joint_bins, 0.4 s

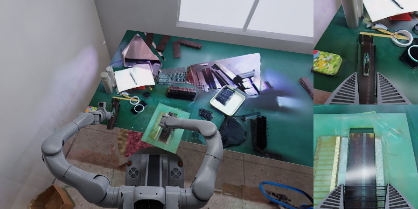R joints 12 -27 -125 -94 165 6 -58, 589 -119 24, 32 -12 -94, -36 -93 0, 86. L joints -36 67 141 -99 -121 27 25, 653 366 137, 58 -1 -82, -1 -100 0, 40. Camera -114 -37 1420, 56 1 -83, 2 -100 0

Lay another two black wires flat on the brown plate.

128 128 128 129 128 128 128 211 128 128 128 128 128 128 128 89
